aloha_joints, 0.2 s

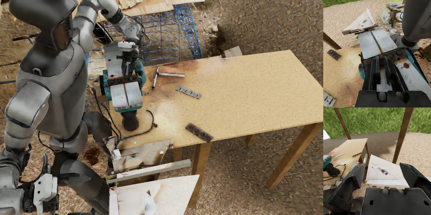R joints 15 -15 -72 -38 23 47 80, 168 -285 226, 90 36 -25, 36 -93 -5, 80. L joints -26 110 -80 -1 -62 -61 -58, 128 191 164, 4 -88 -47, -100 -4 -1, 11. Camera 394 -490 849, -12 62 -77, 98 18 -1
[-0.448, 1.926, -1.394, -0.019, -1.080, -1.063, -1.012, 0.14, 0.264, -0.255, -1.251, -0.670, 0.394, 0.821, 1.397, 1.00]

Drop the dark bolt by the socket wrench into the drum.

[-0.448, 1.909, -1.394, -0.010, -1.071, -1.061, -1.005, 0.00, 0.264, -0.255, -1.251, -0.670, 0.394, 0.821, 1.397, 1.00]
